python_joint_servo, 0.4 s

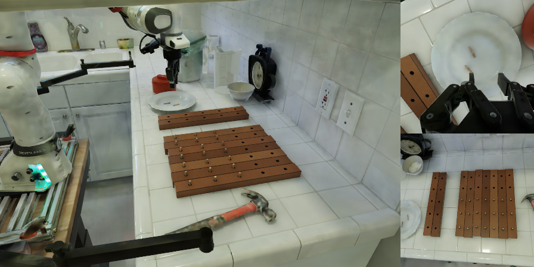R joints 5 6 25 -126 -2 134 53, 475 279 99, 0 4 -100, 38 93 4, 46. Camera 344 -796 500, 19 83 -52, 97 -23 0
arm.servo_j([0.092, 0.113, 0.430, -2.200, -0.032, 2.332, 0.924])
arm.gripper.move(0.046)

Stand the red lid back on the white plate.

arm.servo_j([0.208, 0.216, 0.450, -2.040, -0.138, 2.236, 1.242])
arm.gripper.move(0.045)
